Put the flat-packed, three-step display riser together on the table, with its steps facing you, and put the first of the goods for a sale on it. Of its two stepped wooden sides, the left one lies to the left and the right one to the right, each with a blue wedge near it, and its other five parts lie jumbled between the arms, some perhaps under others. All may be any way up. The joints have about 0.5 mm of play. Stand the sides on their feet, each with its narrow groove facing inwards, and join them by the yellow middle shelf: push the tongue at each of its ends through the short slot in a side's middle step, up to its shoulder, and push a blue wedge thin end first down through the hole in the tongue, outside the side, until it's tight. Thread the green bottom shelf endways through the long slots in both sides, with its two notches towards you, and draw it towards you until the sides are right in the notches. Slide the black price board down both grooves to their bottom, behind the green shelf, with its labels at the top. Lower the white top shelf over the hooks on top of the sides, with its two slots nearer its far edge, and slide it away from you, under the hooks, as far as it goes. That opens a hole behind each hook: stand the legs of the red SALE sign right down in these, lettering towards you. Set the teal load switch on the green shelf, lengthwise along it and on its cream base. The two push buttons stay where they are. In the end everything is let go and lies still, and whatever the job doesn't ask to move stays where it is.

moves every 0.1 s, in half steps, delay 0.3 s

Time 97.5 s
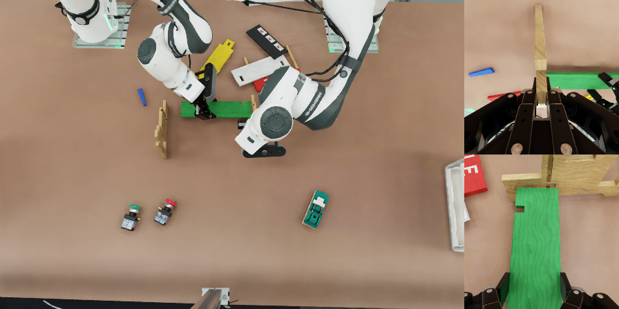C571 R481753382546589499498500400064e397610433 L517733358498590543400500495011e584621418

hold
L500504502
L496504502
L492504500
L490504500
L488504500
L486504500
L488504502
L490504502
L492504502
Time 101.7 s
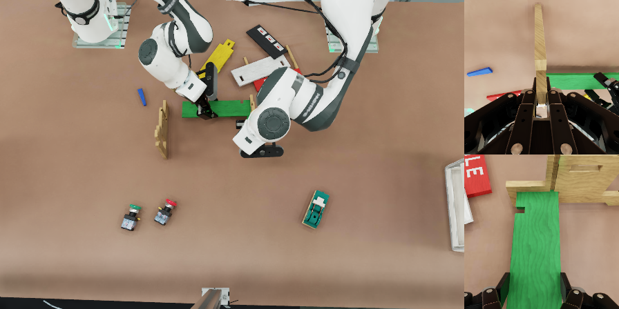C571 R483752383547589500502499400064e397610434 L516733358498590543400500496011e583622417

R506504498500494496490 L496504498
R508504496500492496490 L496504498
R508504494500492496490 L496504498
R510504492500492498490 L496504498
R510504492500494498490 L496504498
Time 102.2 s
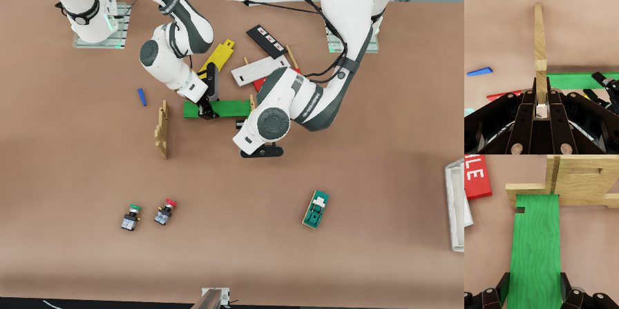C571 R484752382547588501502500400064e398611433 L516733358498590543400500496011e583622417

R508504492 L496504498
R506504492 L496504498
R502504494 L496504496
R500504496 L496504496
R498504496 L496504496
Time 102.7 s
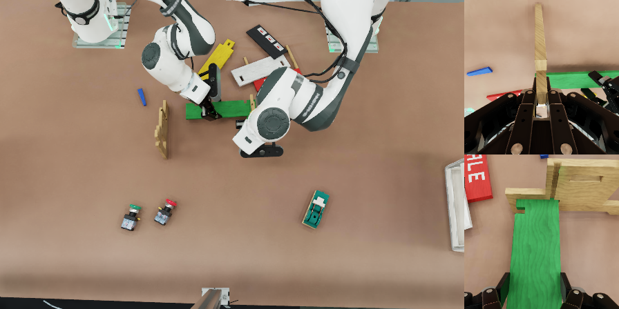C571 R486752382548588502505500400064e398612432 L516733359498590544400500496011e583622417

R498504496 L496504496
R498504496 L496504496
R496504496 L496504496
R496504496 L496504496
R496502496 L496504496
R496502496 L496504496
R496502496 L496504496
R496502496 L496504496
R496502496 L496504496
R496502496 L496504496
R496502496 L496504496
R496502496 L496504496
R496502496 L496504496
R496502496 L496504496
R496502496 L496504496
R496502496 L496504496
R498500496 L496504496
L496504496
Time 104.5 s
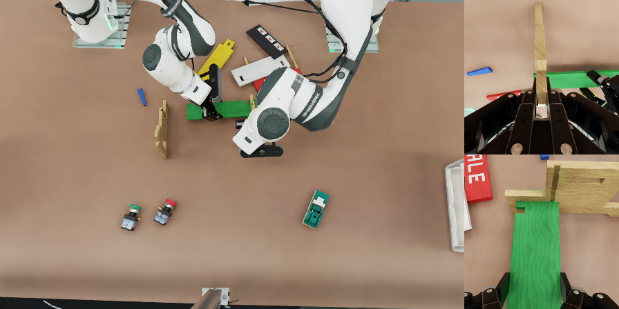C571 R487753382548588503506500400064e398612432 L515733359498590544400500496011e583622417

L496504496
L496504496
L496504496
R498500498500500500518 L496504496
R500500498500500500518 L496504496
R500498498500500500518 L496504496
R500498498500500500511 L496504496
L496504496
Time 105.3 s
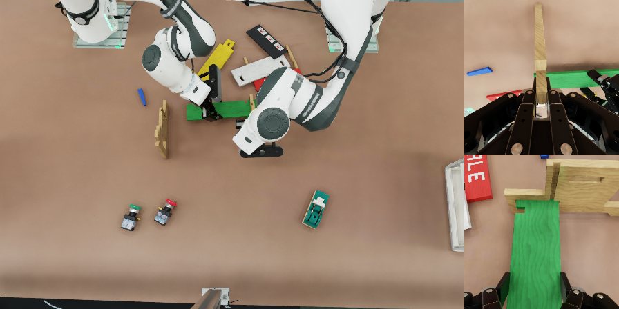C571 R486753381548588503506500400067e398612432 L515733359498590544400500496011e583622417

R502496502 L496504496
R502496502 L496504496
R502496502 L496504496
R502496502 L496504496
R502498502 L496504496
L496504496
R486458504 L496504496
R470418506500498500500 L498504496
R462412528498486504500 L498504496
R455420556498476508500 L498504496
R453450590498466512507 L498504496
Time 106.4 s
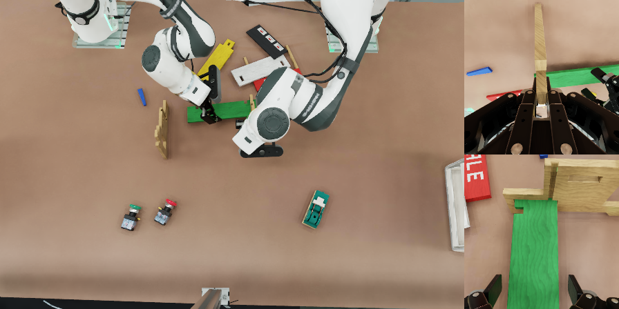C571 R486752381548587503507499400082e397612432 L515733359498590544400500496011e583622417

R457478610496460514507 L498504496
R461498616496456514507 L498504496
R463506614496452512500 L498504496
R463506610496448510500 L498504496
R465504606498446508500 L498504496
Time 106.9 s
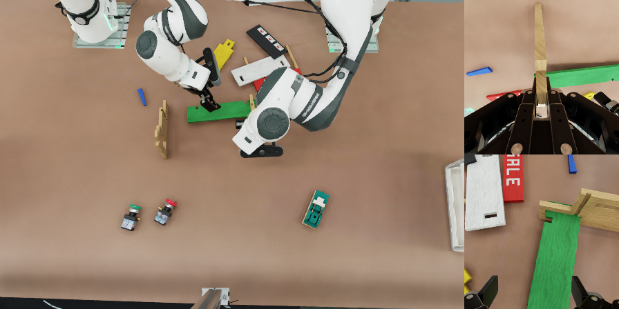C571 R483742390544589510527498404089e392604439 L515733359498590544400500496011e583622417

R465500604498446506500 L498504496
R469498606500446504500 L498504496
R471496600500448502500 L498504496
R471496590500454500500 L498504496
R473494576500462500500 L498504496
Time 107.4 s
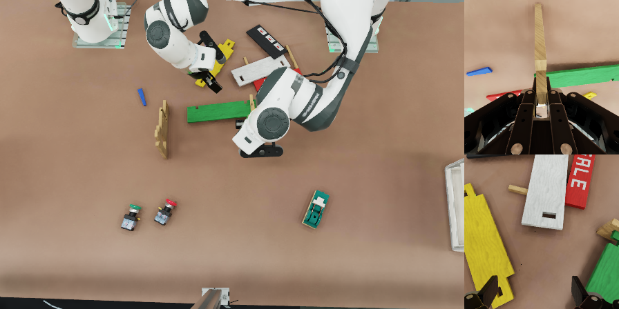C571 R481745408535591522555499416089e392602443 L515733359498590544400500496011e583622417

R474492552500474500500 L498504498
R476492544500480500500 L498504498
R478492538500482500500 L498504498
R478492538500482500500 L498504498
R480492536500484500500 L498504498
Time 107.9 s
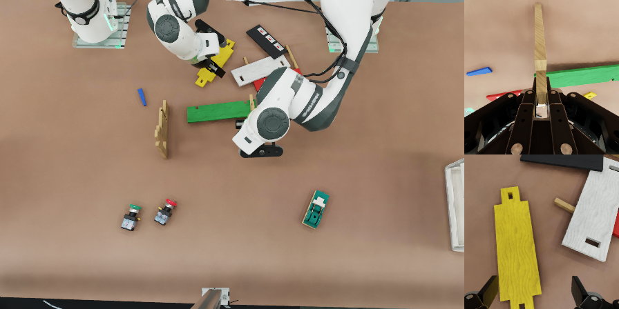C571 R479746423527591532576500435089e392601445 L515733359498590544400500496011e583622417

R480490534498486500500 L498504498
R480490530498486500500 L498504498
R480490530498488500500 L498504498
R480490530500488500500 L498504498
R480490524500490500500 L498504498
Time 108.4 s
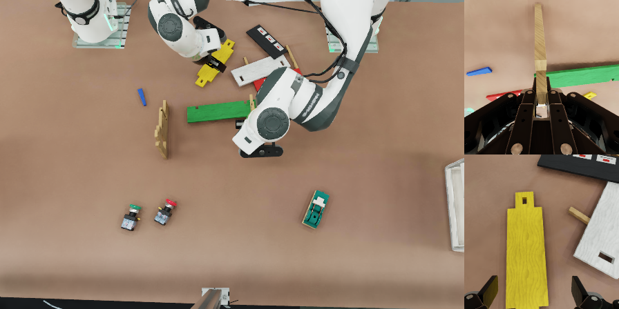C571 R478747428524591535582500443089e392601446 L515733358498590544400500496011e583622417

R480490518500494500500 L498504498
R482490512 L498504498
R482490510 L498504498
R482488510 L498504498
R482488510 L498504498
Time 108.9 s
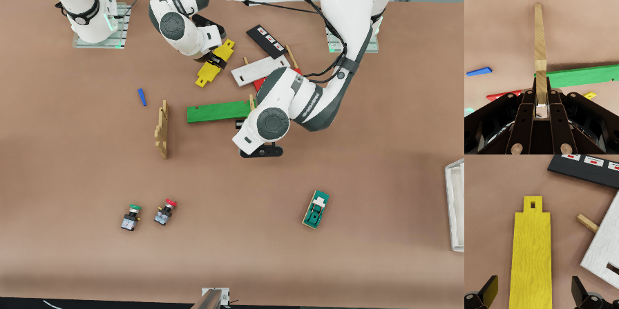C571 R478747431522590537585500448089e392601446 L515733358498590544400500496011e583622417

R484488508 L498504498
R490490506 L498504498
R494494504 L498504498
L498504498
L498504498
R504504498 L498504498
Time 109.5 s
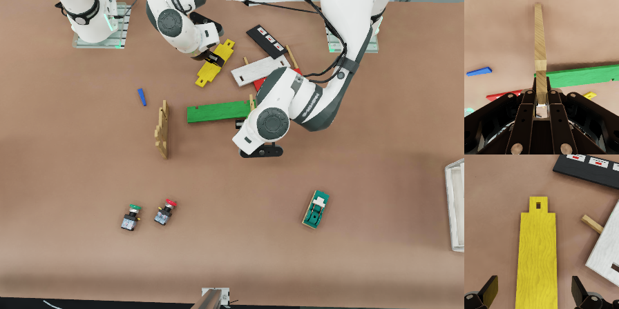C571 R476746432522591536586500448089e391600448 L515733358498590544400500496011e583622417

R506504498 L498504498
R506502498 L498504498
R506502498 L498504498
R506502498 L498504498
R506502498 L498504498
R506502498 L498504498
R506502498 L498504498
R506502498 L498504498
R506502498 L498504498
R506502498 L498504498
R506504498 L498504498
R504504500 L498504498
R504504500 L498504498
R502504500 L498504498
L498504498
L498504498
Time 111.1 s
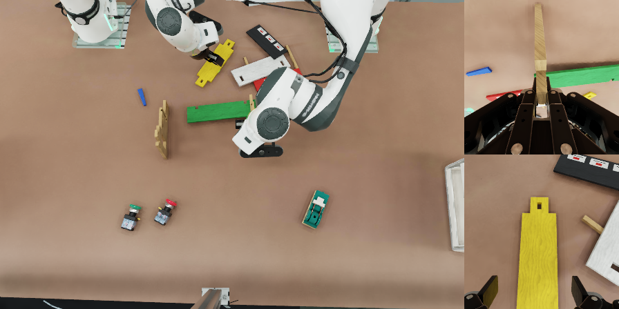C571 R475745432522591536586500449089e390599448 L515733358498590544400500496011e583622417

L498504498
L498504498
L498504498
R506522510 L498504498
R512540518 L500504498
R514554522 L500504498
R516558520 L500504498
R516554516 L500504498
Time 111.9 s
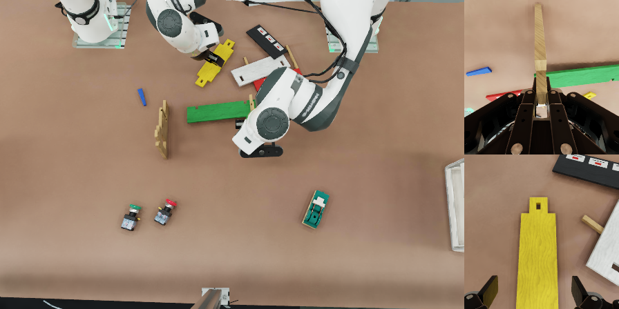C571 R476747432522590537585501448089e391600447 L515733358498590544400500496011e583622417

R516544512 L500504498
R514532508 L500504498
R514524508 L500504498
R512520508 L500504498
R512518508 L500504498
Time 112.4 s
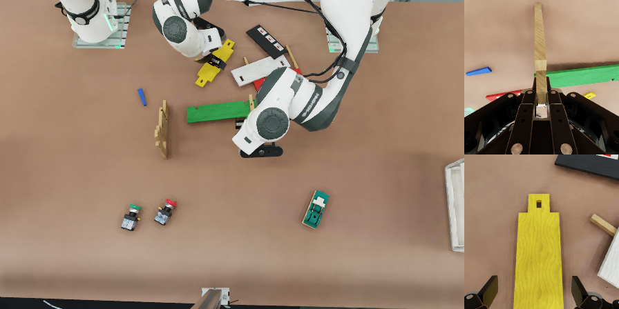C571 R477755436522590538585502447089e396604444 L515733358498590544400500496011e583622417

R510518508 L500504498
R508518508 L500504498
R508516506 L500504498
R506514506 L500504498
R506510504 L500504498
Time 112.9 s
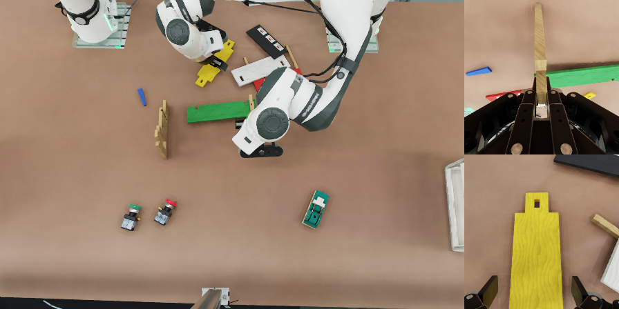C571 R479758437522590538585502447089e399607442 L515733358498590543400500496011e583622417

R506508502 L500504498
R504506502 L500504498
R504504502494498498500 L500504498
R502504502 L500504498
L500504498
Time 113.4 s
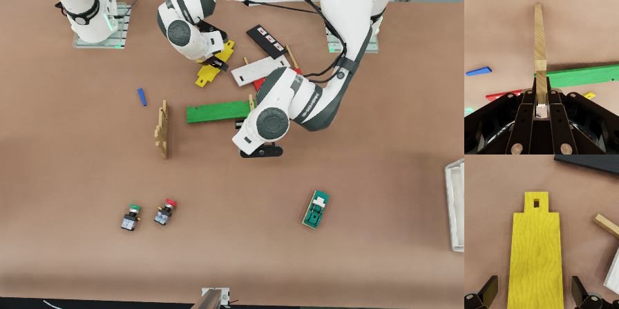C571 R479760437522590538585502447089e400608441 L515733358498590543400500496011e583622417

R496502500 L500504498
R494502498 L500504498
R492500496 L500504498
R492500496 L500504498
R492500498 L500504498
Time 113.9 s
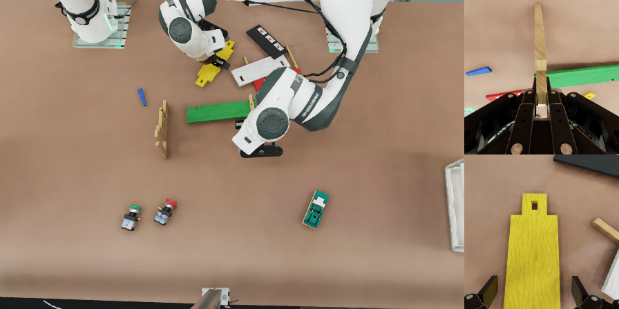C571 R481760438522590536585500448089e401608442 L515733358498590543400500496011e583622417

R494500500 L500504498
R496498502 L500504498
R496498502 L500504498
L500504498
L500504498
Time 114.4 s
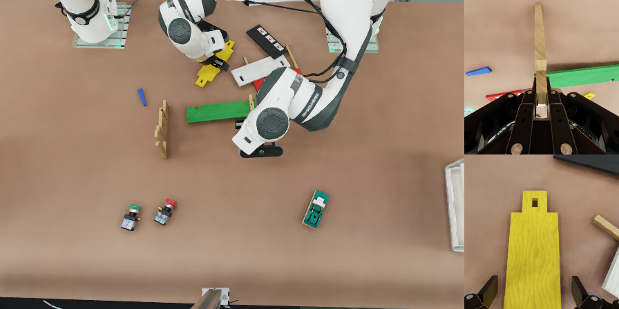C571 R480761437522591536585500448089e401608442 L515733358498590543400500496011e583622417

L500504498
L500504498
L500504498
L500504498
L500504498
L500504498
L500504498
L500504498
L500504498
R500496500500500500460 L500504498
R500498500500500500460 L500504498
R500498500500500502460 L500504498
R498500500500500502460 L500504498
R500500502502500502460 L500504498
R500500502502500502460 L500504498
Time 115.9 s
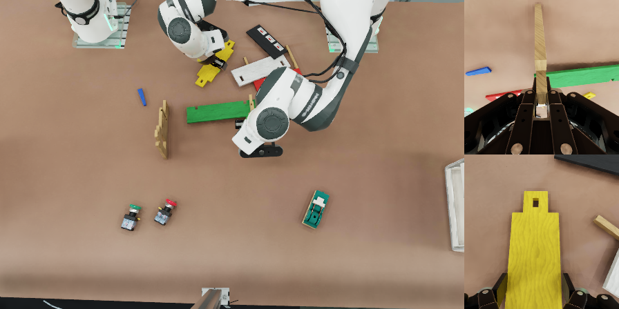C571 R480760438522591536585499448068e401608442 L515733358498590543400500496011e583622417

R500500502502500500460 L500504498
L500504498
L500504498
L500504498
L500504498
L500504498
L500504498
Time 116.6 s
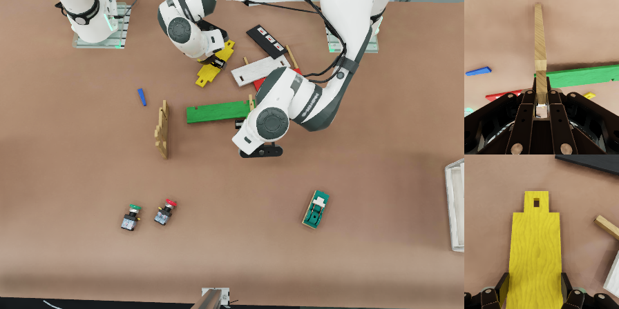C571 R480760438522591536586500448066e401608442 L515733358498590543400500495011e583622417

L500504498
L500504498
L500504498
L500504498
L500504498
L500504498
L500504498
L502504498
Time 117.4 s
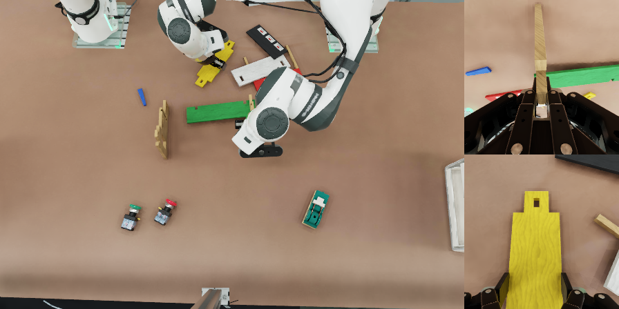C571 R479760437522591536585500448065e400608442 L515733358498590543400500495011e583622417

L502504498
L502504498
L502504498
L502504498
R500458494500502502490 L502504498
R500414490500504502490 L502504498
R500392462498518504490 L502504498
R493382434496532508490 L502504498
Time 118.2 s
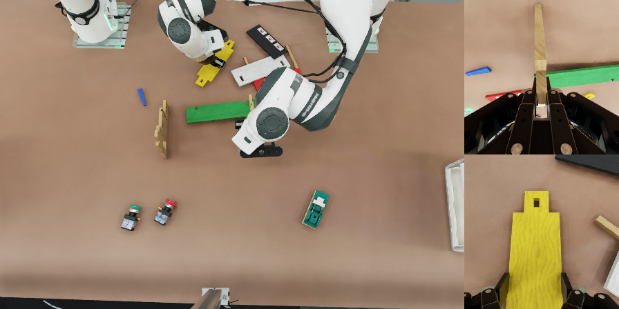C571 R480760438522590536585500448065e400607443 L515733358498590543400500495011e583622417

R485392410494542510490 L502504498
R475408400494548514490 L502504498
R473430402494548512490 L502504498
R473446406496548512490 L502504498
R477464426496538510490 L502504498
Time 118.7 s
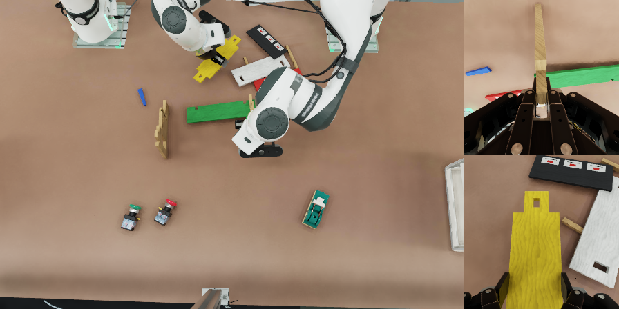C571 R482743429527590533576501435065e392600448 L515733358498590543400500495011e583622417

R481468426498538508490 L502504498
R485468422498538506490 L502504498
R489470428496534506490 L502504498
R493472416496536504490 L502504498
R497476408496540502490 L502504498
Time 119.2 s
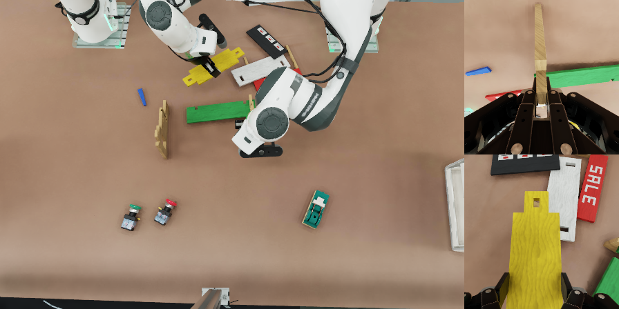C571 R480734413531592524555503417065e386597451 L515733358498590543400500495011e583622417

R499482418496534502490 L502504498
R497486412496538500490 L502504498
R499490406496540498490 L502504498
R501496416496536498490 L502504498
R505504410498538496490 L502504498
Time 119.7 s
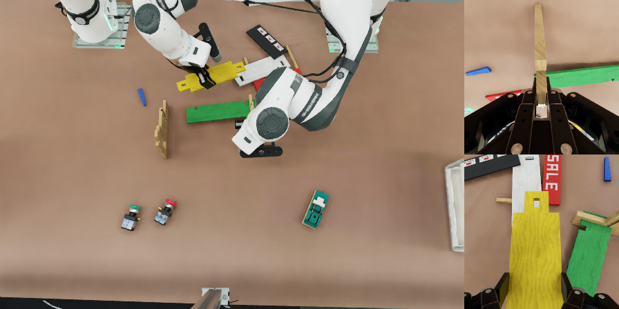C571 R478729400535592517535504407065e384596450 L515733358498590543400500495011e583622417

R509514404498540494490 L502504498
R513518420500534494490 L502504498
R513526418500534492490 L502504498
R513530414500534492490 L502504498
R515524430500528494490 L502504498
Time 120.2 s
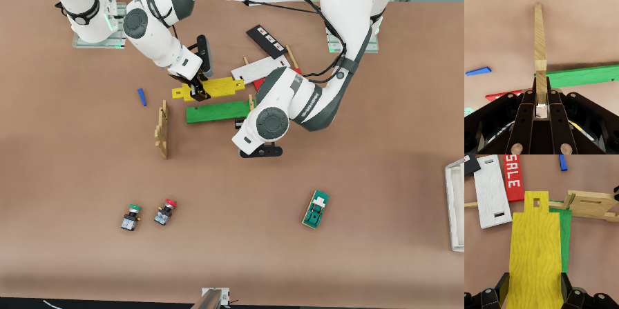C571 R476727386540592507514502401065e384597448 L515733358498590543400500495011e583622417

R515526434500524494490 L502504498
R515526438500524494490 L502504498
R520534450498520494490 L502504498
R522540462498514496490 L502504498
R524538474498508498490 L502504498
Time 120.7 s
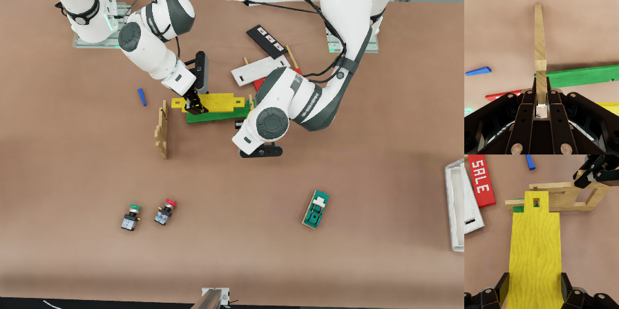C571 R476730376543590502500502400065e386599444 L515733358498590543400500495011e583622417

R526536480 L502504498
R524532482 L502504498
R522526482 L502504498
R520526484 L502504498
R520526484 L502504498
